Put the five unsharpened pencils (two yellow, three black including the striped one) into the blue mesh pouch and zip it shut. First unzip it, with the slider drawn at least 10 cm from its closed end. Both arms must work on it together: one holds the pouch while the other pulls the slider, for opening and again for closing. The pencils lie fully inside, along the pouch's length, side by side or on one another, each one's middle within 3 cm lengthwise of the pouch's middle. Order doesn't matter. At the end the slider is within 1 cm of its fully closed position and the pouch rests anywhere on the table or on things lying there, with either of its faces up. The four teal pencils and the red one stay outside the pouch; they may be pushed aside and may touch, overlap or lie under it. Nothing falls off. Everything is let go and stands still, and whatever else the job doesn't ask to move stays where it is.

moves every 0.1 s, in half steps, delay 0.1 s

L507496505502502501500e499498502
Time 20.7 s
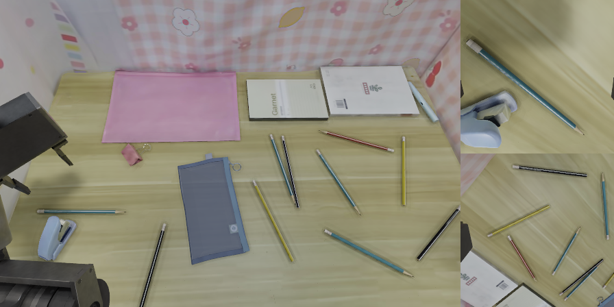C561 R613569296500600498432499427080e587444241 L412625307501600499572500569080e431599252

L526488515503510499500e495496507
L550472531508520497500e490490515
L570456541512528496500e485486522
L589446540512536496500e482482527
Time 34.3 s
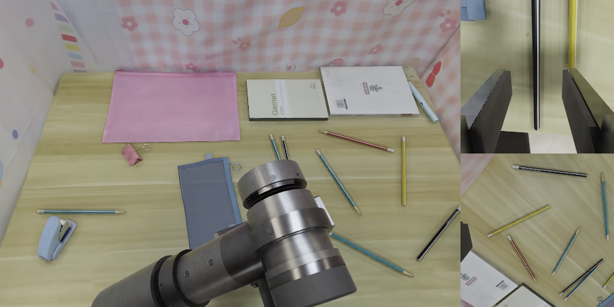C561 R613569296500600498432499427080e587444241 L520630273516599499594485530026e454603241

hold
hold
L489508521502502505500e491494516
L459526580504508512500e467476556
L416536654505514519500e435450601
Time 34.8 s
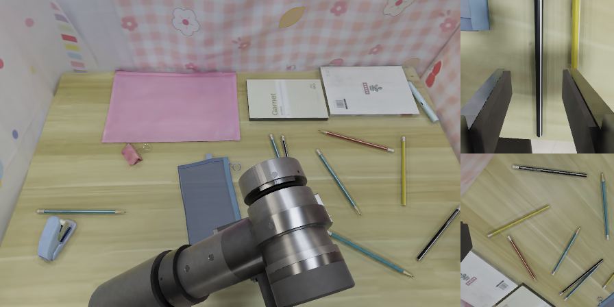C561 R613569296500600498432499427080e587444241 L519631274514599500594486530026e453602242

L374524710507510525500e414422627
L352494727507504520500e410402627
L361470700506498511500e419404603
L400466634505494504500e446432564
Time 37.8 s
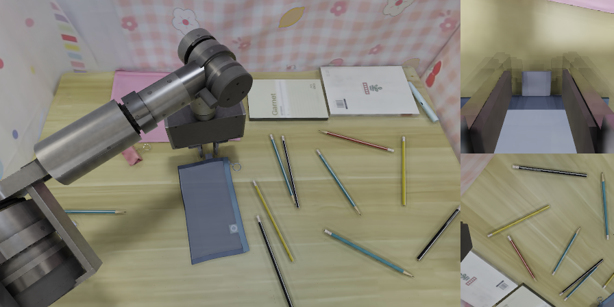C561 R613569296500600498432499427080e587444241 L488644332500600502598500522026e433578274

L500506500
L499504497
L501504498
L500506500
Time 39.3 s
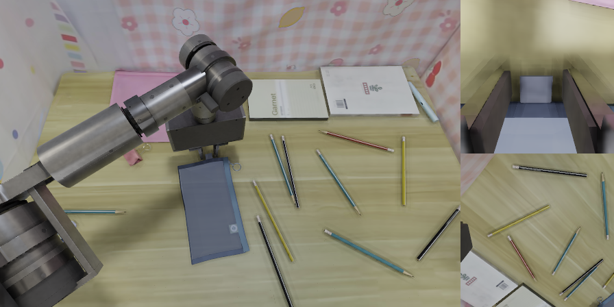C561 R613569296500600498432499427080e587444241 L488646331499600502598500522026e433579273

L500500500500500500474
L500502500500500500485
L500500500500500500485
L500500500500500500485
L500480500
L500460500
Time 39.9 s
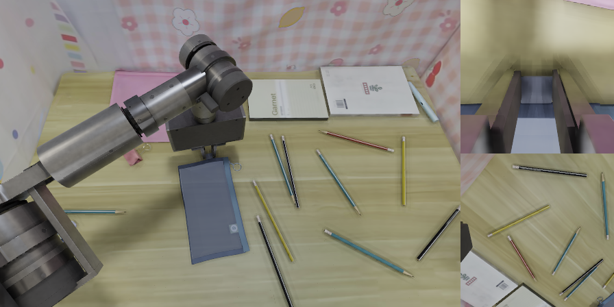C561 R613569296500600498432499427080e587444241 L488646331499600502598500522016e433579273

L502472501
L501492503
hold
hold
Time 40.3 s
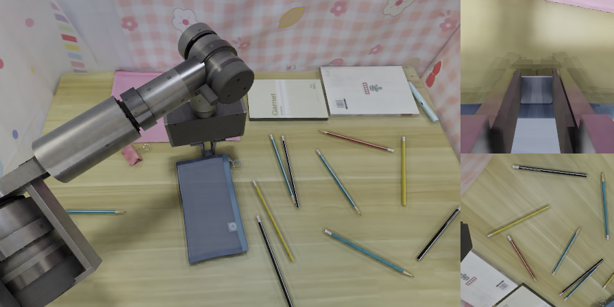C561 R613569296500600498432499427080e587444241 L488642331499600503598501521016e433577274

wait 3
L502500496499500497490e498502499
L506498491493502491490e496508494
L508496486487502480490e494516489
L511492483484502470490e487524484
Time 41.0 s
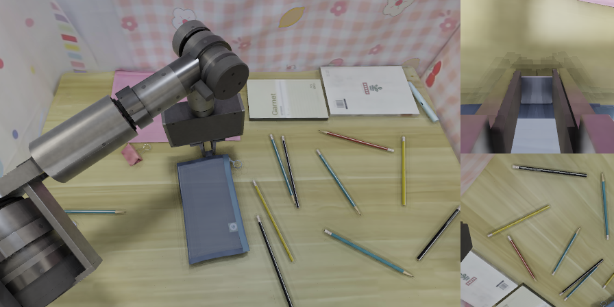C561 R613569296500600498432499427080e587444241 L488642330504600499598496520016e432579273

L511490483483504461490e485530479
L506484485484504455490e483534474
L503476488486502449490e484536470
L495472496491500447490e486538466
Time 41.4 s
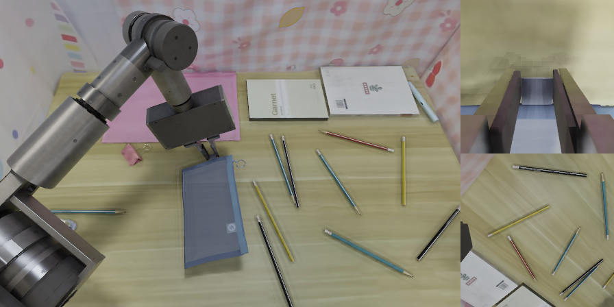C561 R613569296500600498432499427080e587444241 L491638327533593487593469518016e429584269

L486470503496496447490e486538464
L477468508501494449490e487536462
L468468511506492453490e491532464
L463472511508492458490e492528467
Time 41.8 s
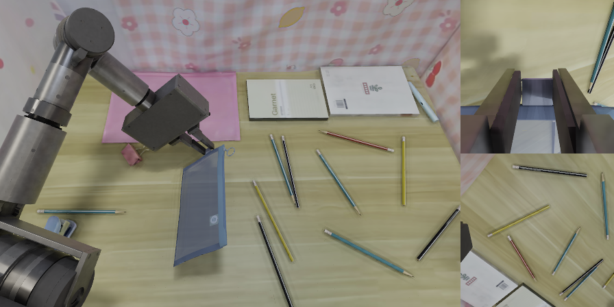C561 R613569296500600498432499427080e587444241 L488631328566574487575437519016e427592262

L465478512509492467490e494522472
L470486510507492477490e496516479
L481492505505494487490e499512487
L491498501e500506494
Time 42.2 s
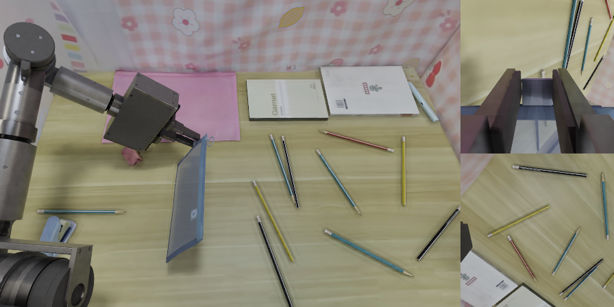C561 R613569296500600498432499427080e587444241 L482627330581559494559421517016e426596257

hold
hold
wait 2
R497502503502502501500e500500500
R484506513505508504500e499502502
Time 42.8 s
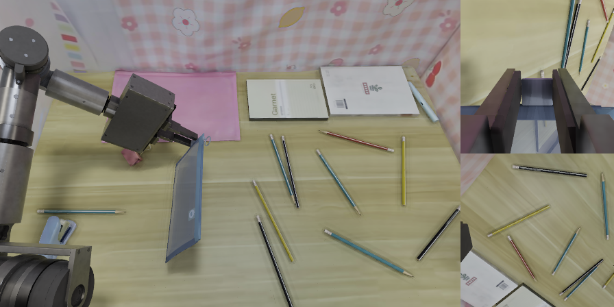C561 R614569297500600498432499427080e587444241 L481627330581558495558420517016e426597256

R468510526508516507500e500504506
R453514537510522513500e499504508
R437518548513530516500e499506513
R427520557516538519500e499506513
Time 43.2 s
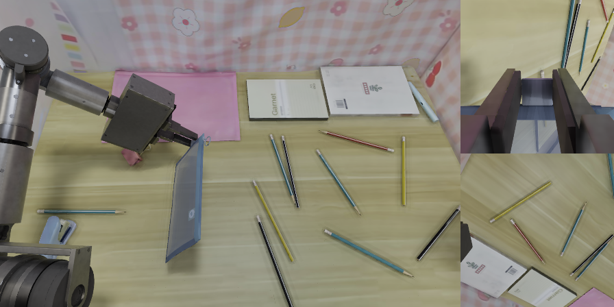C561 R606571303494600505422498437080e587445242 L481627330581558495558420517016e426597256

R415518565515544526500e498508514
R411514572516552530500e497510518
R409512575515560532500e497510518
R407510575513564538500e496512520
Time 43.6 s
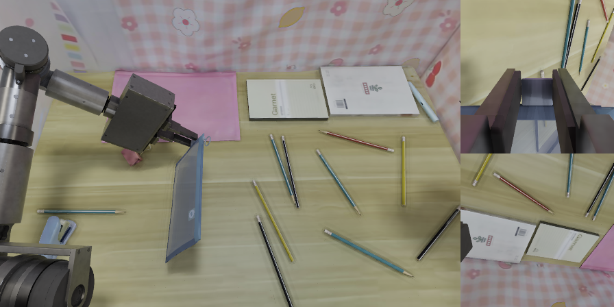C561 R588574318479595523406487469080e587447245 L481627330581558495558420517016e426597256

R406504576509568542500e497514523
R415502576505576545500e497514523
R421502572502580548500e497514523
R431502563497582550500e497516524
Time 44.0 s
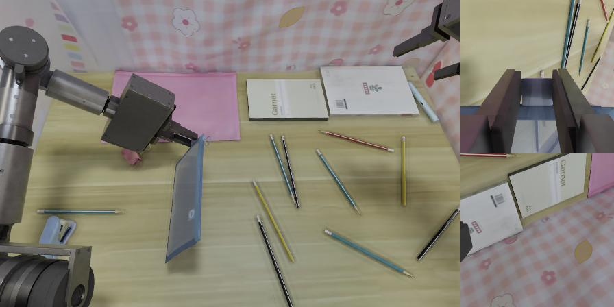C561 R569574335469584545412457520080e586449250 L481627330581558495558420517016e426597256

R443504557492584551500e497516524
R453510546490586552500e498518525
R462516534486586555500e498518525
R472524521483586553500e498518525
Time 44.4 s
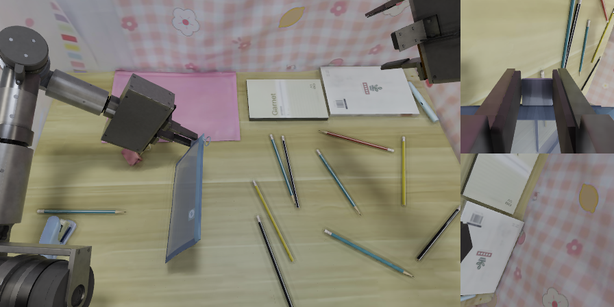C561 R559575347472575560465434566080e586452255 L481627330581558495558420517016e426597256

R479530509479586552500e497518523
R481536492477584551500e497518523
R484542481477582547500e498518521
R489546469474580543500e496518520
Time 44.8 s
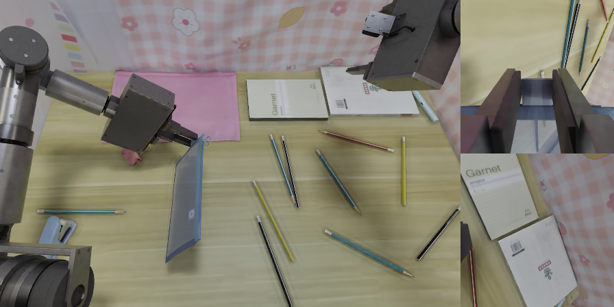C561 R555581349484576563539446574080e585456259 L481627330581558495558420517016e426597256

R484546459473574539500e499516519
R483546450472572536500e499516519
R481542447475564531500e500516517
R481538445474558526500e498514514
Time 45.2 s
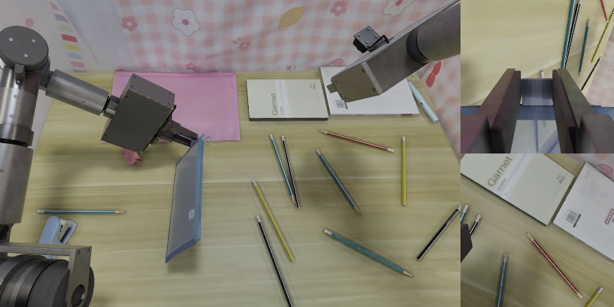C561 R553590340495584553586477545080e585459263 L481627330581558495558420517016e426597256

R479532446476550523500e499512513
R480526453480542518500e500510511
R482520460484534513500e499510508
R487514469488524508500e500506506
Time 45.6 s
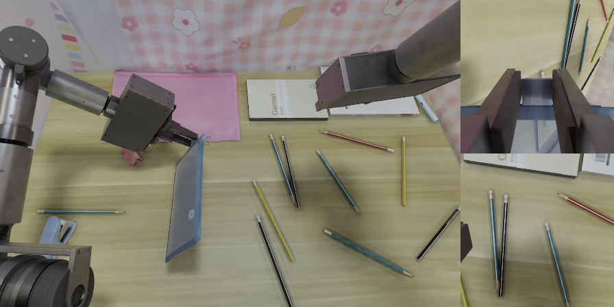C561 R549596330498592540599496513080e585461265 L481627330581558495558420517016e426597256

R490508481493512506500e500504504
R496504494e499502502
hold
hold
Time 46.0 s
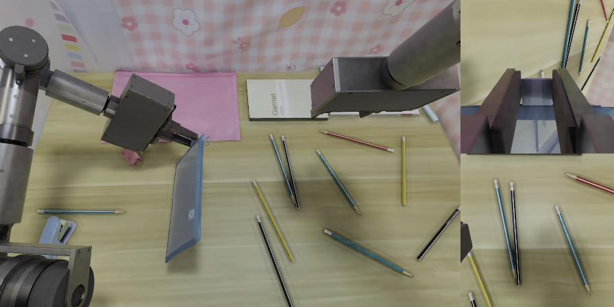C561 R547597326498593536600500505080e585462266 L481627330581558495558420517016e426597256

hold
hold
R495502502e497504503
R483510506496502500500e495516513
R464522509488504502500e495534528
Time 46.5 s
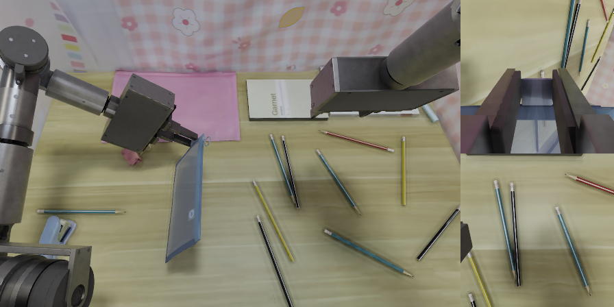C561 R547598327498593536600500504080e585463267 L481627330581558495558420517016e426597256

R444534510481504505500e494552541
R427542505475502509500e493566549
R412546499470502516500e493580553
R400544492466502521500e495590554
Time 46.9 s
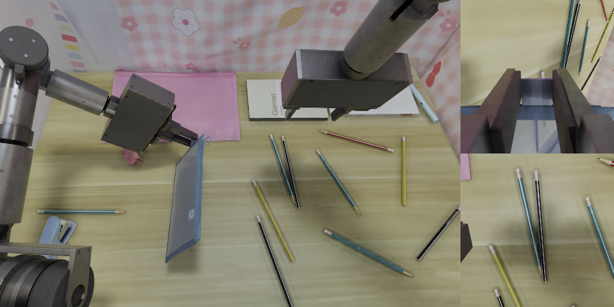C561 R535604329494597521600505502080e584474275 L481627330581558495558420517016e426597256

R391538486462500524500e494598552
R387528480462496530500e492602546
R389518481464496535500e493602538
R399508483466496536500e494598530
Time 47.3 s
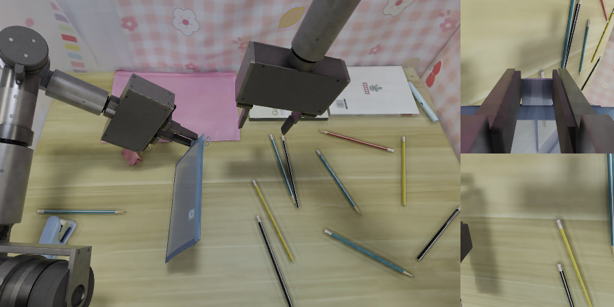C561 R512609326475597495597525500080e582493284 L481627330581558495558420517016e426597256

R412498488471496534500e493590523
R430494491479496530500e496576516
R448492494485498526500e498556510
R471496497490498515500e498534506
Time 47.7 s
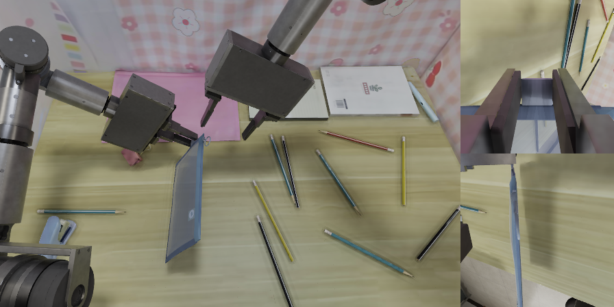C561 R495608324454586477589546497080e581509289 L481627330581558495558420517016e426597256

R492500499496500505500e497516501
hold
hold
hold
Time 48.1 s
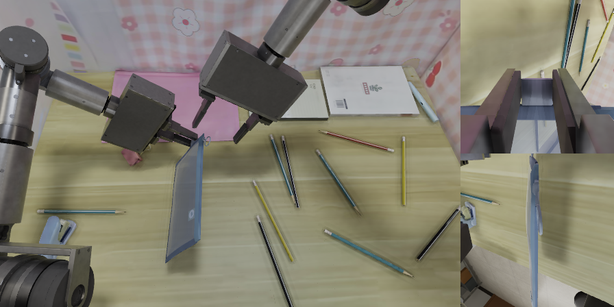C561 R493608322451583473586550495080e581513289 L481627330581558495558420517016e426597256

hold
R492510499500500500495
R485518494500500500495
R480522490500500500492
R480522490500498500492
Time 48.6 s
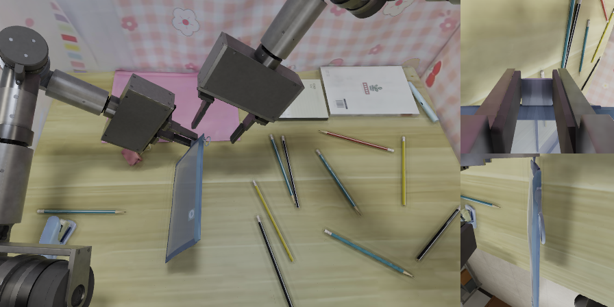C561 R491609323450583474586550496073e580514289 L481627330581558495558420517016e426597256

R484520491500498500492
R486518492500500500492
R491510494500500500492
R497504497498500499492
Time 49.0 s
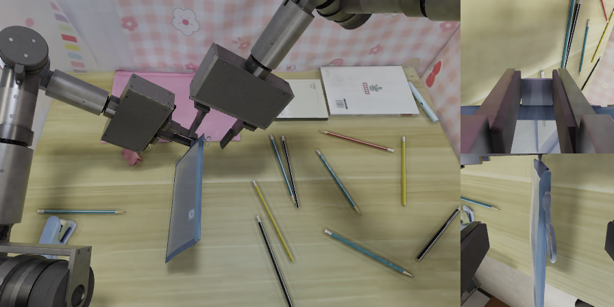C561 R488613321450583474586551496060e577518288 L481627330581558495558420517016e426597256

R500500500498500499492
R500502500500500500492
R499502497500500500492
R499500497500500500492
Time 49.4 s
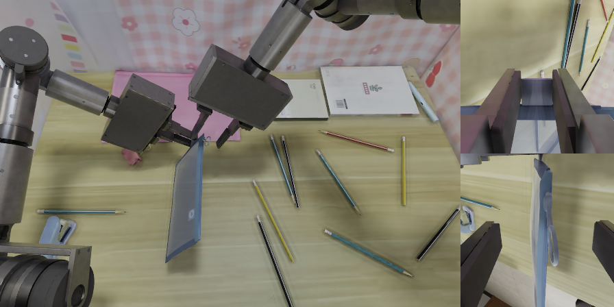C561 R488613321450583473586550496046e577519288 L481627330581558495558420517016e426597256

R500500500500500500492
R500500500500500500492
R500500500500500500492
R500500500500500500492
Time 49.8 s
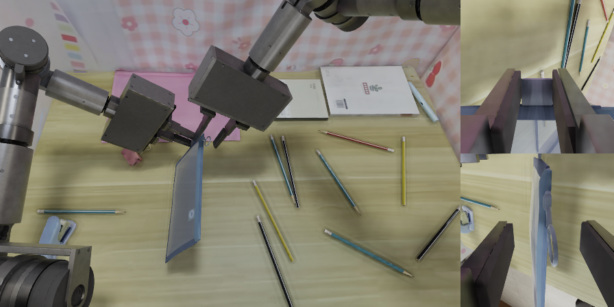C561 R488613321450583473586550496033e577519288 L481627330581558495558420517016e426597256

R500500500500500500492
R500500500500500500492
R500500500500500500492
R500500500500500500492
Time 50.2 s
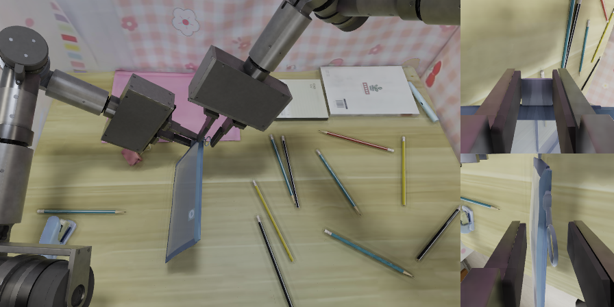C561 R488613321450583473586550496020e577519288 L481627330581558495558420517016e426597256

R500500500500500500492
R500500500500500500494
R500500500500500500495
R500500500500500500495
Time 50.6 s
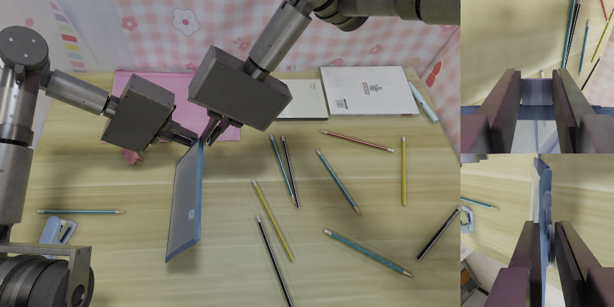C561 R488614321450583473586550496006e577519288 L481627330581558495558420517016e426597256

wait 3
R500500500500500500506
R501498487
R501496477
R501494481
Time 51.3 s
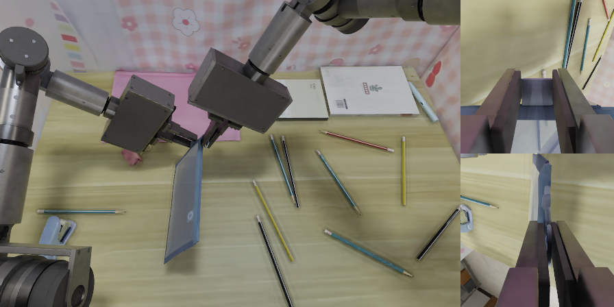C561 R488614319451583473586550496004e577517288 L481627329581558495558420516016e426597256

R503494482e519484508
R502494475e522480509
R500492472
R502492473
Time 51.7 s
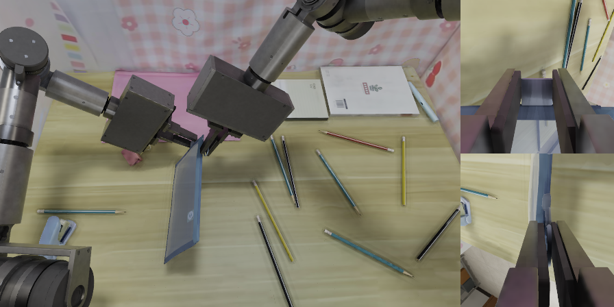C561 R488613314451583473586550497004e580513289 L481627329581558495558420517016e426597256

R502494479
R502494479
R502494475
R503494471
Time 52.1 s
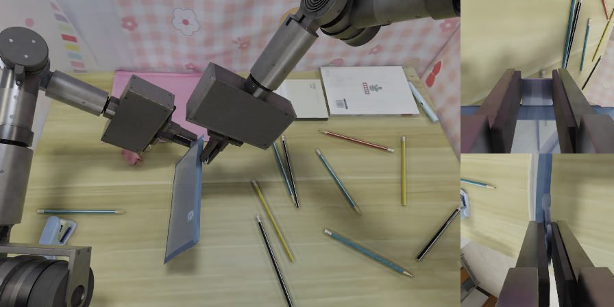C561 R488612309451583474586550497004e582508289 L481627329581558495558420517016e426597256

R502494473
R502494473e519486506
R503492471e519488506
R503492471
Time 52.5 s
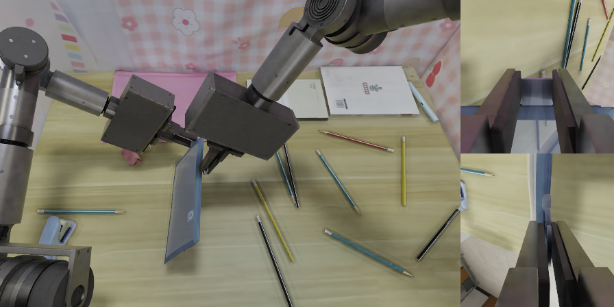C561 R488611304451583474586550497004e585505290 L481627329581558495558420517016e426597256

R502492473
R502494473
R502494473
R503494471
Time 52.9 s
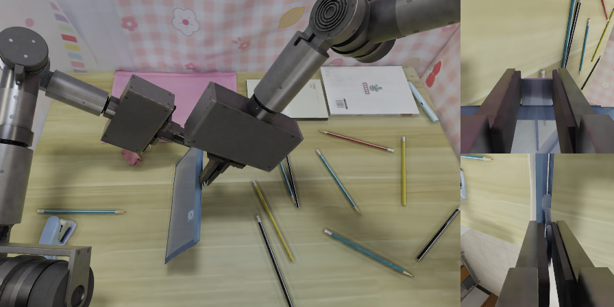C561 R488610298450583473586550496004e587501290 L481627329581558495558420517016e426597256

R503494471
R502494473
R500494472
R501494470e512492503
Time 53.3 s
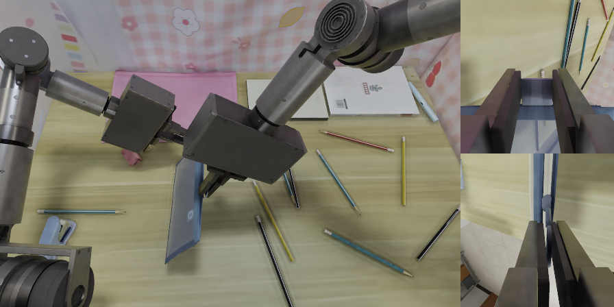C561 R489609292450583474586550496004e588498289 L481627329581558495558420517016e426597256

R503494471e514494503
R502492473
R502494473
R501494470
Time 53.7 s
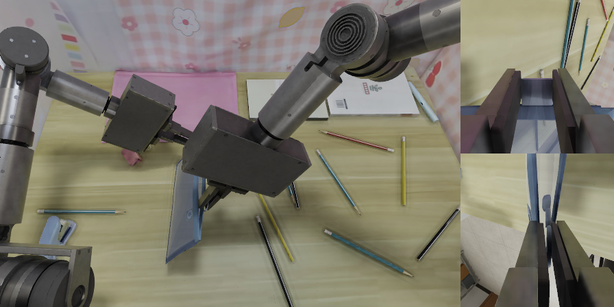C561 R489607286450583473586550496004e590496289 L481627329581558495558420517016e426597256

R501494470
R502494473
R502494473
R501496477
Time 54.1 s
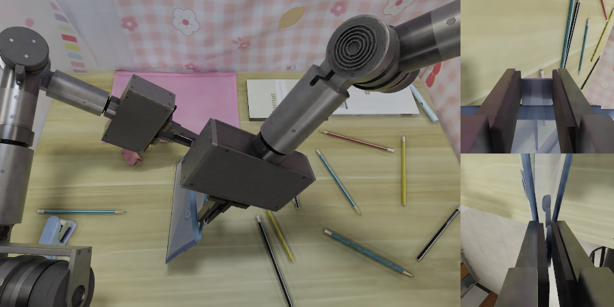C561 R489606280450583473586550496004e590494288 L481627329581558495558420517016e426597256

R503496477
R503494477
R502496486500500500515
R500498496500500500515e505504504
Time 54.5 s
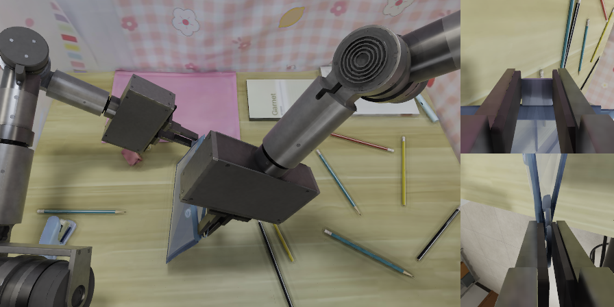C561 R490605276451583473586550496008e590492288 L481627330582558495558420518016e426597256

R500500500500500500506
hold
hold
hold
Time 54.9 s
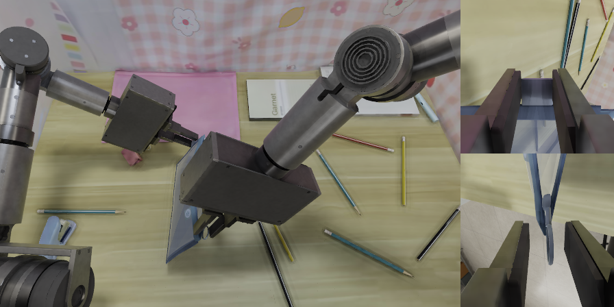C561 R490605276451583474586550496018e591491288 L481627330582558495558420517016e426597256

R516478515505504498500
R530454532512508496500
R532450548522514494500
R529458557530520490500
R527460556533520488495
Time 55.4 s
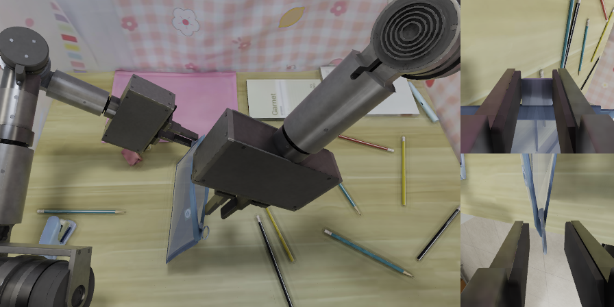C561 R495598283452586487587548494018e592480283 L481627330582558495558420517016e426597256

R526460554535520488495
R516476530522510494500
R506492507505500498500
hold
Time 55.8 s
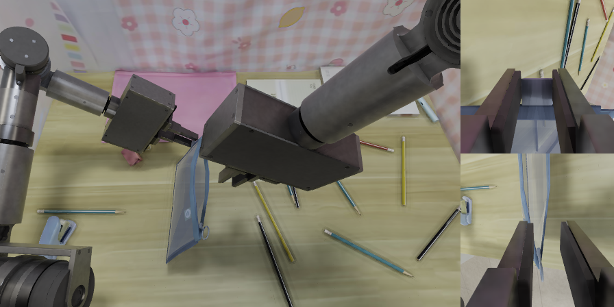C561 R499592291456590508589544493014e587466271 L481627330582558495558420517016e426597256

hold
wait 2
R503508499501498498500e496502500
R509528493500490494500e492516510
R519554486499482487500e485534520
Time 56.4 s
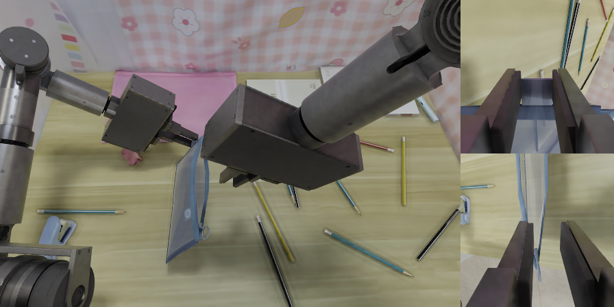C561 R499593291457590507590543494014e587467272 L481627330582558495558420517016e426597256

R531576482497476480500e482552529
R539594483499470476500e478564534
R548604487500468474500e475574535
R558606491501470470500e474578533
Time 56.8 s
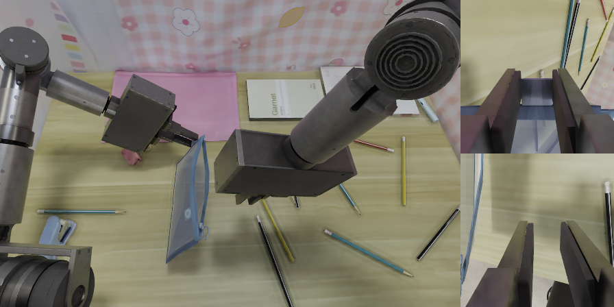C561 R505606289469595501595531509014e584475276 L481627330582558495558420517016e426597256

R559602498503470471500e474580528
R555592503502472473500e476576523
R549576507503478476500e478566517
R536556508505484483500e483550510
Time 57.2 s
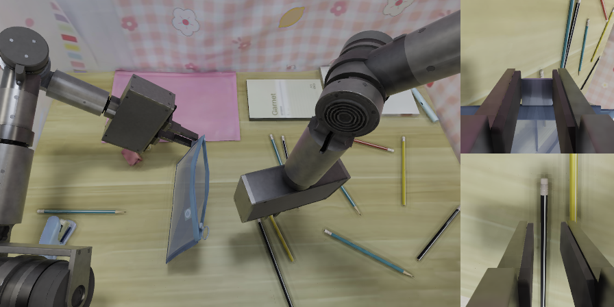C561 R520629289493600499594507533014e578491282 L481627330582558495558420517016e426597256

R520534504503490488500e489530506
R509514499e495514502
hold
hold
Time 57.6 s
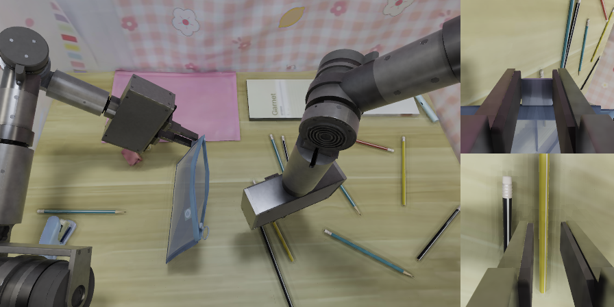C561 R524635291500600500592500539014e576498284 L481627330582558495558420517016e426597256

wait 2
R498516506e500516504
R496548509e500550515
R495558507e502560516
R497534497e501534509
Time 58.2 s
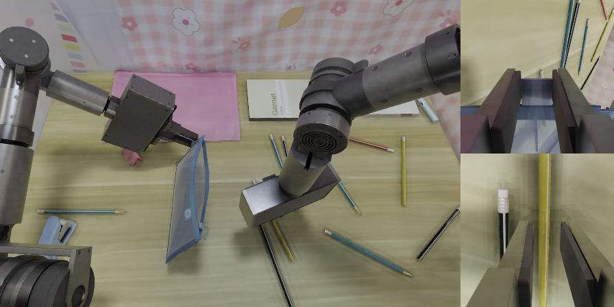C561 R523640292500600501592500539014e576503285 L481627330582558495558420517016e426597256

R500510496
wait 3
R501500503
R501502503
hold
R500504500
Re515514510
R500502500e517516511
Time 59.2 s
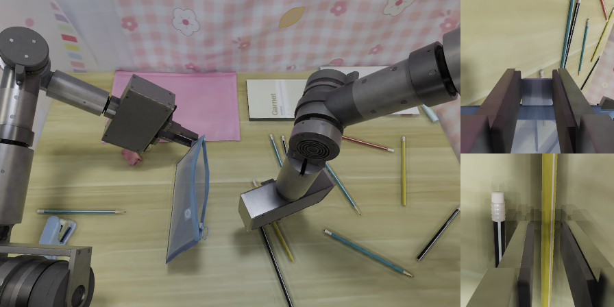C561 R523643292500600500592499539014e576507286 L481627330582558495558420517016e426597256

R499504497
R500504500
R500504500
hold
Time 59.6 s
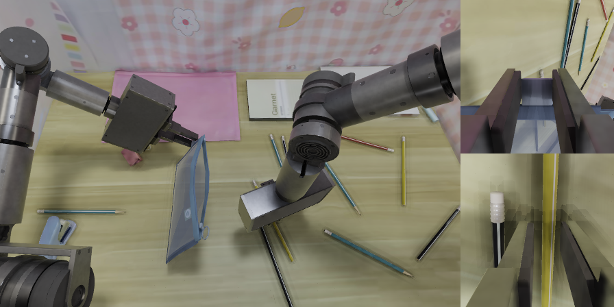C561 R523644292500600500592500539014e578509288 L481627330582558495558420517016e426597256

R500502500e514512508
R500504500e515516510
R499504497
R501504498
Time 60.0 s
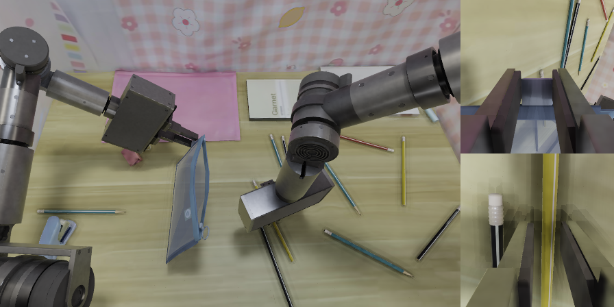C561 R523645292500600500592500539014e579511289 L481627330582558495558420517016e426597256

hold
R500504500
Re512514507
R500504500e516516509
R499504497
